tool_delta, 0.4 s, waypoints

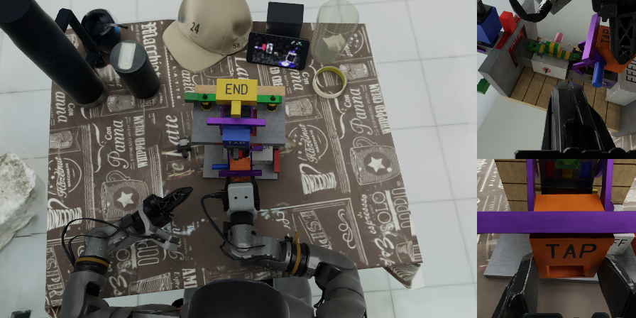R -11 809 188, -3 40 91, 100 0 3, 44. L -122 753 145, 83 -23 51, 29 96 -5, 0. Camera 873, -2 96 27, 100 2 0

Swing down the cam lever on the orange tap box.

R503499505492500503456 L500500500499501501500
